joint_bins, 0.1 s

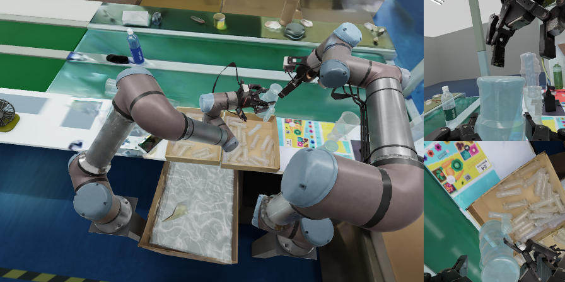R joints 77 -95 99 -98 -71 -68, 509 -278 320, 13 32 -94, -83 56 8, 87. L joints 36 -46 95 -223 -106 -168, 533 -239 248, 34 -93 -12, -93 -32 -17, 60. Camera -171 -30 1003, 51 3 -86, 11 -99 2

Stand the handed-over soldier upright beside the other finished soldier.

128 128 128 129 128 128 254 128 128 128 128 128 128 60
